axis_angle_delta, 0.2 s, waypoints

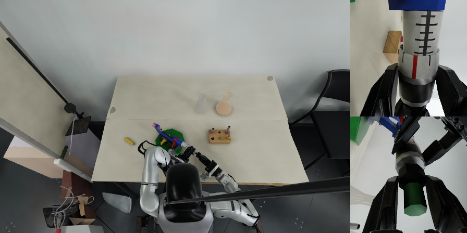R 252 -96 98, 70 70 14, -43 25 86, 28. L 289 -50 101, 78 -60 -14, 10 -11 99, 37. Camera -96 17 1053, 53 1 -85, -3 -100 -3

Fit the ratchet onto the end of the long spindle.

right position: 0.3 0.4 0.1; rotation: -0.94 0.07 -0.33 0.3; gripper: 0.0
left position: 0.0 0.0 0.0; gripper: 0.0
